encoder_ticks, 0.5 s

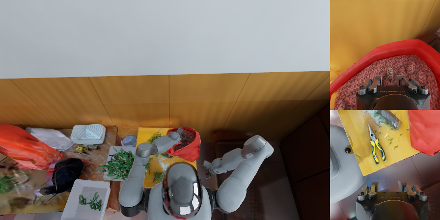R joints 20 48 -129 105 73 -14 11, 273 -259 118, 8 15 -98, 90 -43 0, 48. L joints 12 -88 71 -37 -84 19 -8, 642 -108 115, 50 -36 -79, -58 -81 0, 34. Camera -115 40 1658, 56 2 -83, -1 -100 -3
2277,2590,583,3238,2884,1888,2170,48,2187,1045,2856,1629,1091,2262,1954,34

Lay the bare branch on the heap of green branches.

2277,2590,583,3238,2884,1888,2170,48,2145,1182,2825,1361,1054,2311,1822,34
